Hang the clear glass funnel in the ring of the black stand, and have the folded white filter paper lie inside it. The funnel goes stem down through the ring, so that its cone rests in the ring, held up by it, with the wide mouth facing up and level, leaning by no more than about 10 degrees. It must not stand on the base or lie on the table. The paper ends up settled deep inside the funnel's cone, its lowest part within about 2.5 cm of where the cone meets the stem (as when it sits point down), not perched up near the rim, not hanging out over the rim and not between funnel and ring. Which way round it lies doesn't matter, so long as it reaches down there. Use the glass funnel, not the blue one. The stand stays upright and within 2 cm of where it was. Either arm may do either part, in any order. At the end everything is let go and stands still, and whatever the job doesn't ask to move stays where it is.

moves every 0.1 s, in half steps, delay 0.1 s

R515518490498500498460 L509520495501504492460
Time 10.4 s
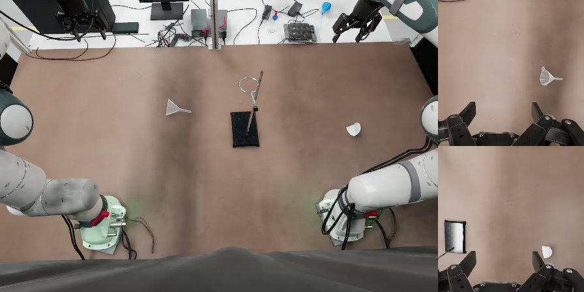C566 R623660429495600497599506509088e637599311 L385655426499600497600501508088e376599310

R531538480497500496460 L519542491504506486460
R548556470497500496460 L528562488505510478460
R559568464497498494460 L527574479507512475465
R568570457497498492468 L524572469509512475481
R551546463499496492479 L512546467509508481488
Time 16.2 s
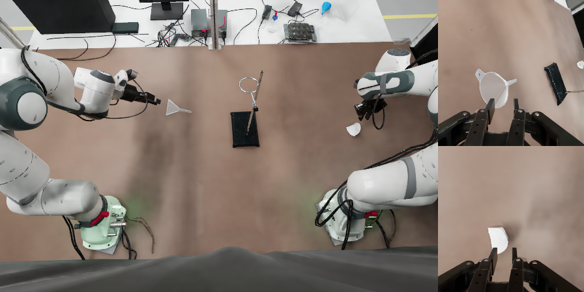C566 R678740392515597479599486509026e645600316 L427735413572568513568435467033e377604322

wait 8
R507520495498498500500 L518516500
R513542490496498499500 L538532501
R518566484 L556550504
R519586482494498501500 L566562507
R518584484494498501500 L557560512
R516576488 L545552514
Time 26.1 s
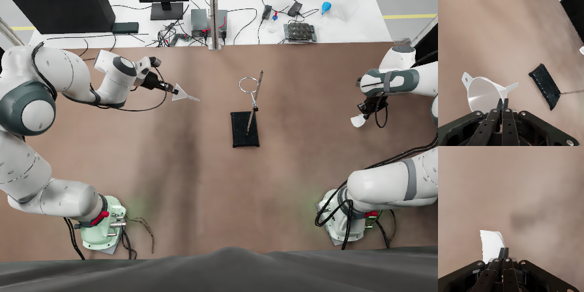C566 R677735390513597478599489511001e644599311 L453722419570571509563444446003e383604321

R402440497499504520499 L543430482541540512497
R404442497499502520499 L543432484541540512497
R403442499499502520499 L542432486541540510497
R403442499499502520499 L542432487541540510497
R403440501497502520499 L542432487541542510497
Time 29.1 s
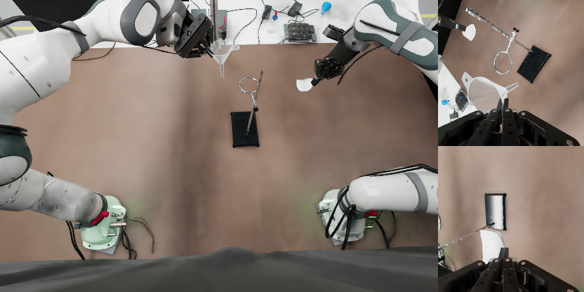C566 R593676394462591485592539503001e640597287 L498646399550585514429550450003e387597298

R469484502495500509499 L594490505514536500497
R471484502495500507499 L586496506512532500497
R471484502495500507499 L584496505512532500497
R471484502495500507499 L582496503510528497497
R471484502495500507499 L574496506509526495497
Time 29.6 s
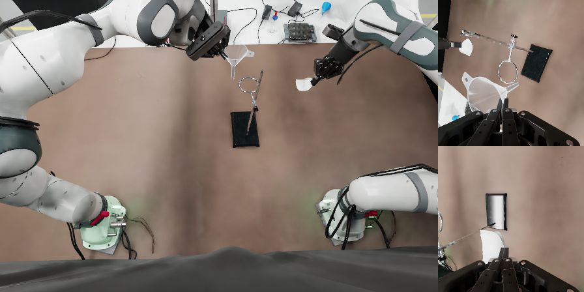C566 R593676394462591485592539503001e640597287 L509645397548587514419550468003e390599303

R471484502495500507499 L566496507507522495497
R471484502495500507499 L559496508507520495497
R477488503495500505499 L557496508505518495497
R485494506 L557496508505518495497
R491500507 L557498508505518495497
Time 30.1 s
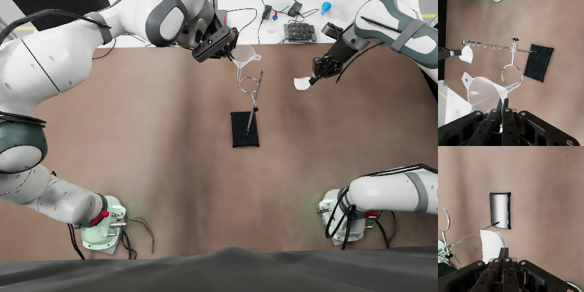C566 R590674393460590484591541502001e640597287 L514645395548587513417550476003e392600306

R495504507 L555498507505518495497
R495504507 L551498509503516494497
R495506507 L545498510501512494497
R495506507 L541496512501512494497
R495506507 L539496511501510494497
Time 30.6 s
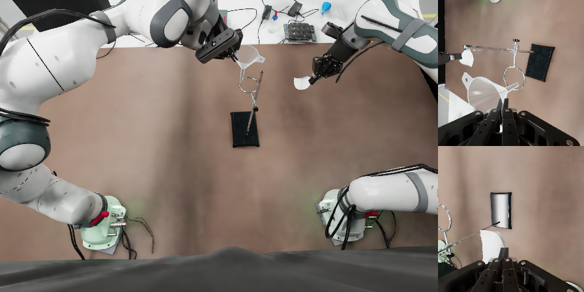C566 R590673393459590484591542502001e640597287 L516646395548587513415550480003e394601308

R495506507 L537496511501510494497
R495504507 L537496509499510494497
R497504508 L537498509499510494497
R497502508 L537498509499510494497
R497502506 L539498511499510492497
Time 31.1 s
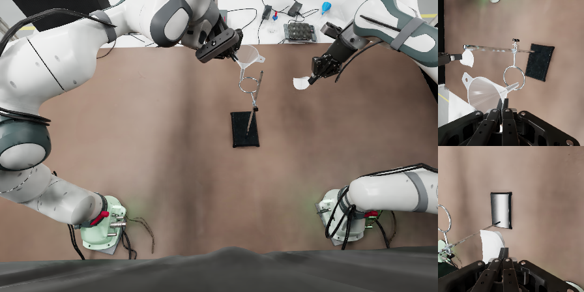C566 R589674394459590483591542502001e640597288 L516646395547587513415549480003e394601308

R499500504 L539496511499510492497
L539496509499510492497
L537496509501510492497
L537496509501510492497
L537496509501510492497
L537496509501510492497
L537496509501510492497
L535496511499508494497
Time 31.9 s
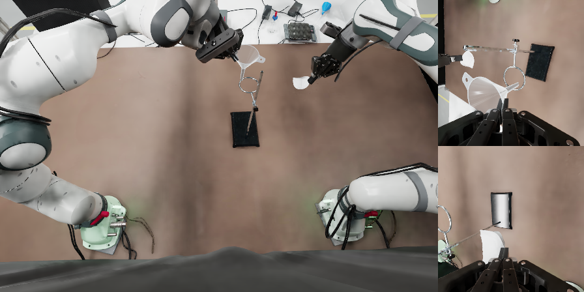C566 R589674394459590483591542502001e640597288 L517646395548587513415549482003e394601308

L529498510499506494497
L521498509499504496497
L512498504
L508496501
L506494499
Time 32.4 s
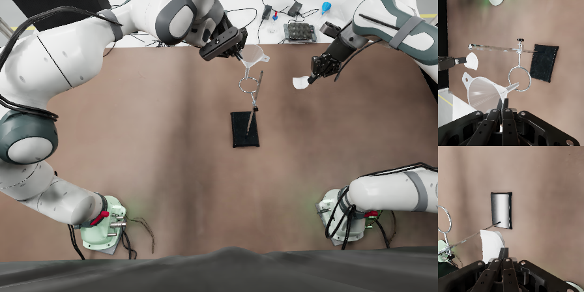C566 R589674394459590483591542502001e640597289 L521646396550586511416551484003e396603312

L504496499
L504496499
L502498498
L502498498
L508522497
L512546498
L516574498
L516594498
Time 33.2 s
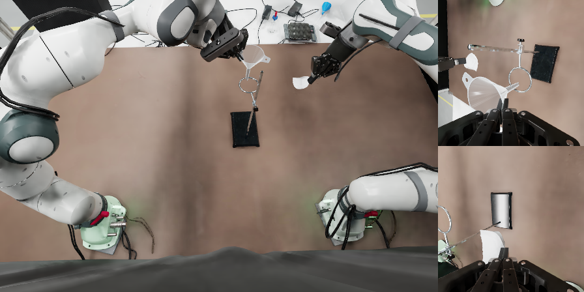C566 R589674394459590483591542502001e640597289 L522648396550586511416551484003e396603312

L512594498
L506596497
L503594496
L499574496
L497568496
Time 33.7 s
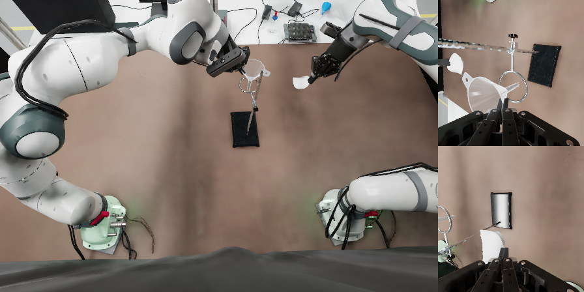C566 R589674394459590483591542502001e640597289 L525666397550586510416551484003e398605315

L495562495
L493556495
L493552495
L493542495
L493534495
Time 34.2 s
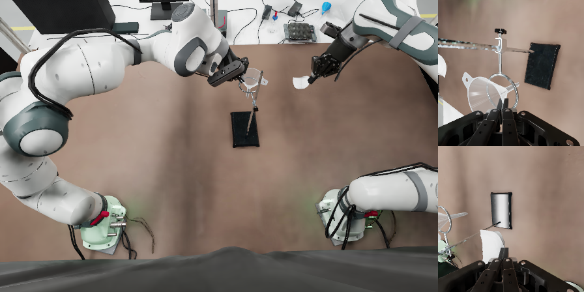C566 R589674394459590483591542502001e640597289 L525676397550586510416551484003e399606317

L493528495
L495524495
L494518497
L494512497
L494508497
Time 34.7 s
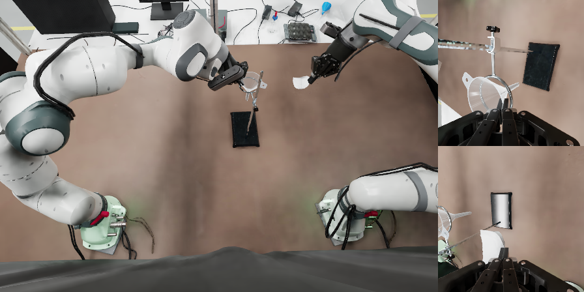C566 R589674394459590483591542502001e640597289 L525681396550586510415551484003e399606317

L494508497
L494508497
L492508497
R482488500501500506499 L490508497500498500526
R464474501500502512499 L490506497500498500526
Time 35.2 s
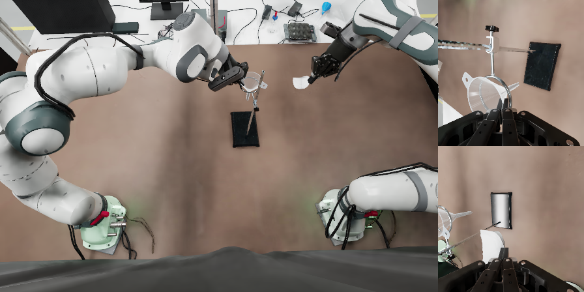C566 R589674394459589483591542502001e640597289 L526681397551585511416552484003e399606317

R443460502502502516499 L490506497500498500526
R427452502502502518499 L485512494498498502512
R425454502502502518499 L479518493495498505500
R419460501502502516499 L471504492495498505500
R413466502500504516499 L465492489495498505500
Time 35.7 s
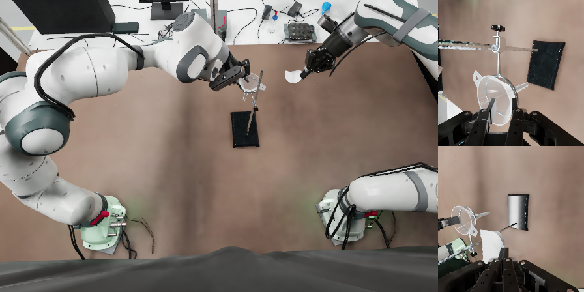C566 R578666395448584484585553501001e639597289 L527679397552584512417554485029e399606317

R414472507500504514499 L459484488495498505500
R408482512500506512499 L442460484496500503500
R403490515499508510499 L429436476
R403496517499508508499 L421424471
R407502518497508506499 L410428466
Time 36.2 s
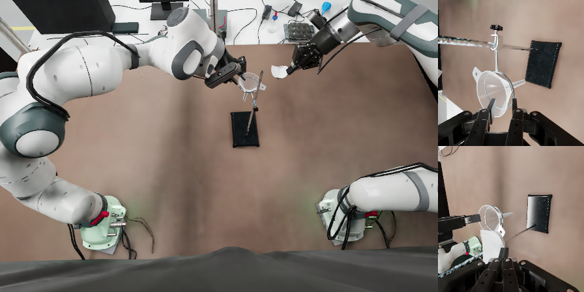C566 R563660394439578485578562502001e639597289 L522676398553584512417554484029e397604315

R415506519497508504499 L408440463
R427508518498506502499 L412456462
R437508518498506500499 L422468465
R447508517498506500499 L434474469
R453506516498508500499 L443478472
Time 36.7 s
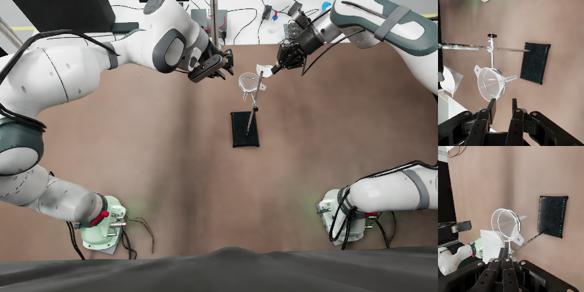C566 R550661395436576485576565502001e636596293 L510666395552585512417553485029e391599304

R460506515498508500499 L449482475
R466506512498508500499 L455482478
R468506512498506500499 L457484478
R468506510496506497499 L458482480
R468508512496506497499 L458482480
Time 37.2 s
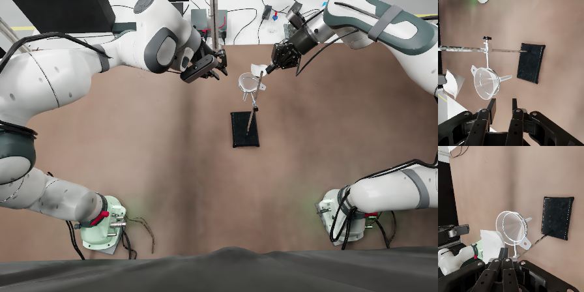C566 R546661395436575485576565502001e635597295 L505665393552585512417553485029e389598299

R468508512498508498499 L460480481
R472508512498508498499 L466482479
R478506511498506498499 L472484480
R483504510498506500499 L476486481
R485504510498506500499 L478488483
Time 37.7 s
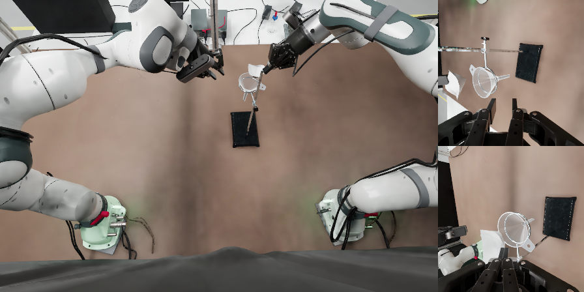C566 R543661396436575485576565502001e635597296 L502664393551585512416553485029e388597297

R485506508498506498499 L478488483
R485506508498506498499 L480488487
R487506508498506498499 L485490490
R487506508498506498499 L491494493
R487506508498506498499 L495498495
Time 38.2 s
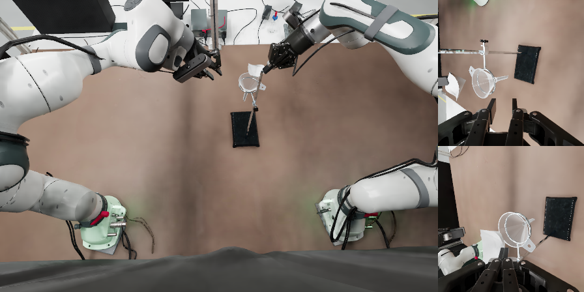C566 R543661396435575485576566502001e635597296 L500663391551585511416552484029e387597295

R487506508498506498499 L496498497
R487506508498506498499
R487506508
R491504507
R497504506
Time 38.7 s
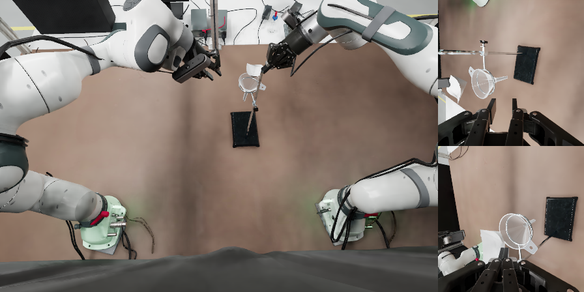C566 R542661396435575485576565500001e635597297 L500663391551585511416552484029e387597294

R501502504
R503500504
R504500503
R504500503
R504500503
R504500503
R504500503
R504502503
R504502503
R504502503
R504502501
R502520502499500504499
R500536502501500510499
R498554502500500514499
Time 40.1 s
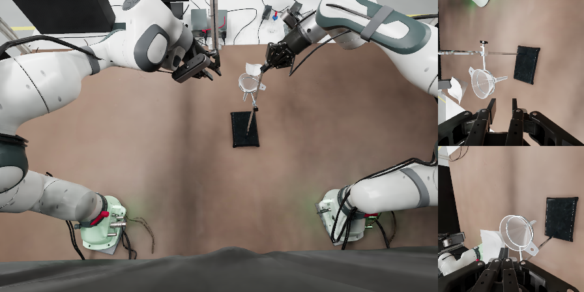C566 R541662397435575486575566498001e634597298 L500662391551585511416552484029e386597294

R498566498502498518499
R503564494502498514499
R505554493503498510499
R503542490503498506499
R503532490503496506499
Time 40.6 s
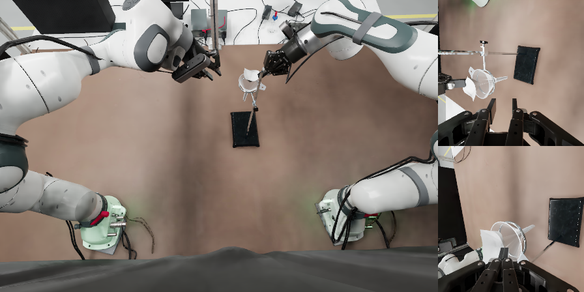C566 R540672399430570485571570497001e634597300 L500662391551585511416552484029e386597294

R501520490505496505499
R503512492505496505499
R503508492505498505499
R503506492503498504499
R503506492503498504514
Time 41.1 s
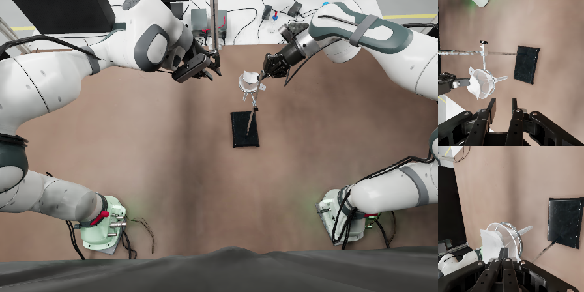C566 R540675398430570485571571497001e633597301 L500662391551585511416552484029e386597294

R503506490503498504512
R503506490503498504512
R505506491503498504500
R505506493503498504500
R505506493503498504500
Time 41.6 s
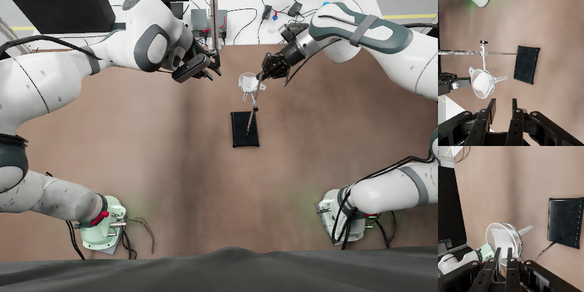C566 R540675398429569485570571497013e633597301 L500662391551585511416552484029e386597294

R503506490503498504500
R503506490503498504500
R503506490503498504500
R503506490503498504500
R505506491503496504500
R515496494
R523484497
R536466499
R547452498
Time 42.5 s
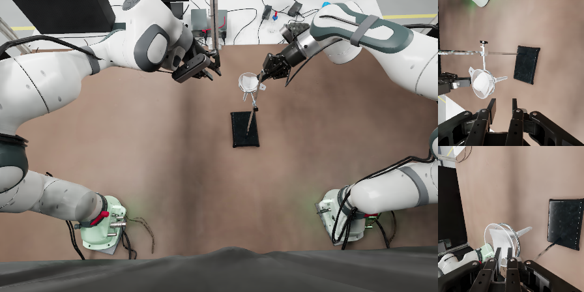C566 R542675399428568486569572498013e634597301 L500662391551585511416552484029e386597294

R570426501
R592406504
R596412505503496496531
R590424504503498494531
R561454498501498492531
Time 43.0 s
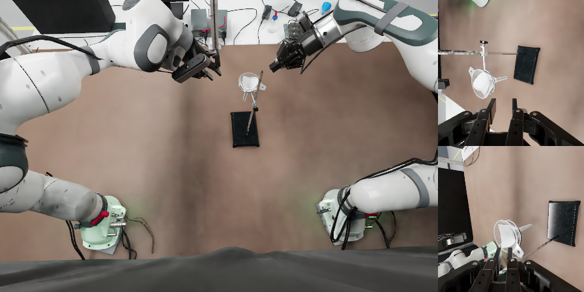C566 R553662402426566487566575498019e637597297 L500662391551585511416552484029e386597294

R535480493499496492520
R520496489497496490507
R515502490497496490500
R517502492497498490500
R515502492497498490500
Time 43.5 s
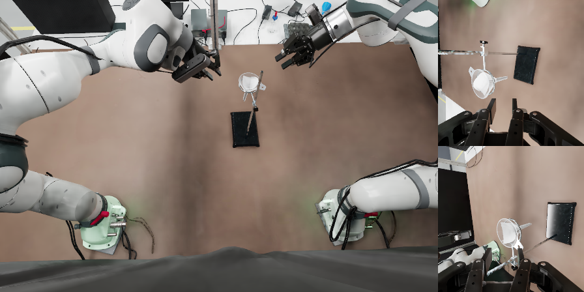C566 R557658402426566487566575499044e638597295 L500662391551585511416552484029e386597294

R515502492497498490500
R515502492497498492500
R515502492497498492500
R515502492497498492500
R515502492497498492500
R515502492497498492500
R515500494497498492500
R510496497499500494500
R504496499
hold
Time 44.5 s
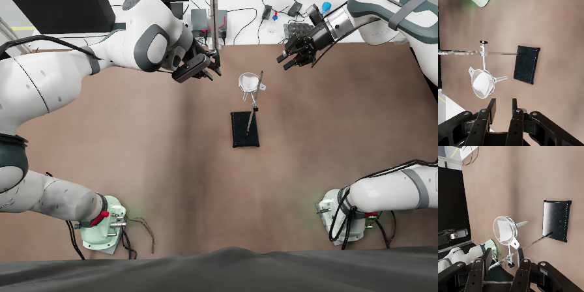C566 R559659401428568486568573499044e638597295 L500662391551585511416552484029e386597294

hold
hold
hold
hold
R502496498
R502496498
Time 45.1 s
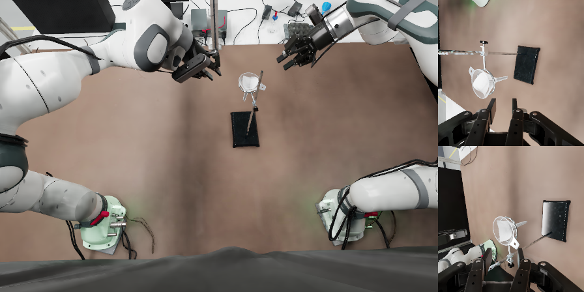C566 R558659401428568486569572499044e638597295 L500662391551585511416552484029e386597294

hold
hold
hold
hold
hold
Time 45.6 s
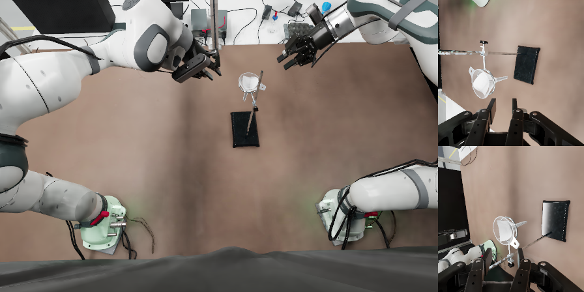C566 R559658401428568486569572499044e638597295 L500662391551585511416552484029e386597294

hold
hold
hold
hold
hold
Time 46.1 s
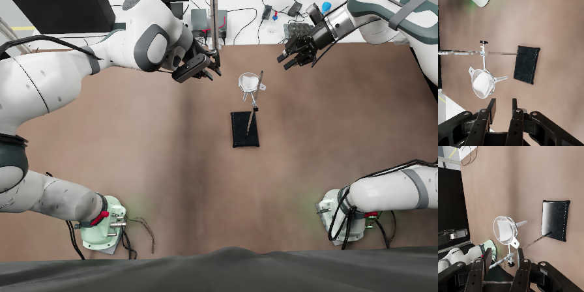C566 R559658401428568486569572499044e638596295 L500662391551585511416552484029e386597294

hold
hold
hold
hold
hold
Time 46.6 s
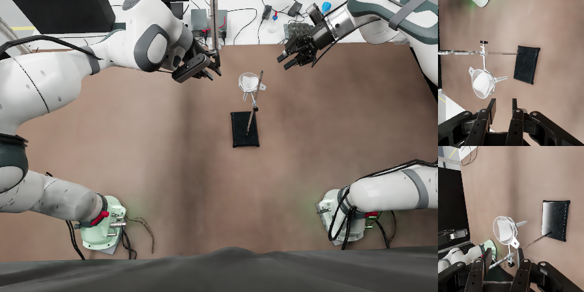C566 R559658401428568486569572499044e638596295 L500662391551585511416552484029e386597294

done
